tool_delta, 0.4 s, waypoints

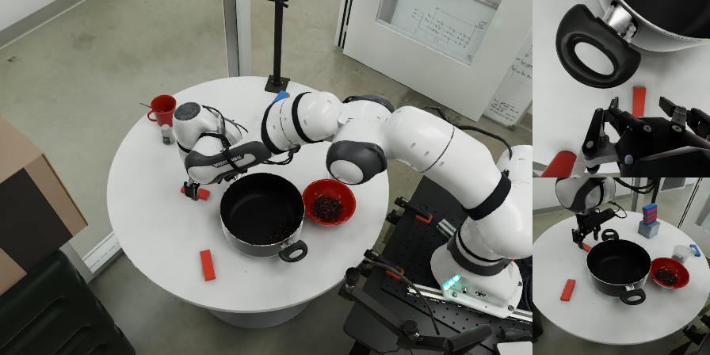R -189 1204 794, 0 100 0, -35 0 -94, 88. Camera 1243, 1 82 57, 100 -1 0

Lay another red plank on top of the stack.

R495507519499500500500
